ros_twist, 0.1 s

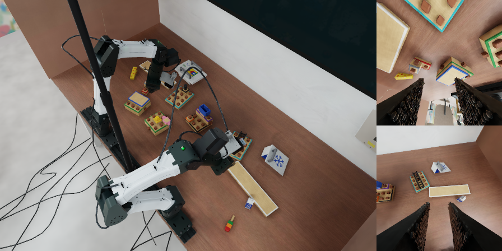R 240 -300 240, 69 -16 -70, -22 -97 1, 34. L 309 274 113, -12 26 -96, -71 -70 -11, 59. Camera -168 -549 1070, 38 44 -81, 76 -65 0

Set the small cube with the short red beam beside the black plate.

right_twist: {linear: {x: 0.000, y: 0.000, z: 0.000}, angular: {x: 0.00, y: 0.00, z: 0.00}}
right_gripper: {position: 0.034}
left_twist: {linear: {x: 0.067, y: 0.092, z: -0.022}, angular: {x: 0.22, y: 0.30, z: -0.54}}
left_gripper: {position: 0.051}
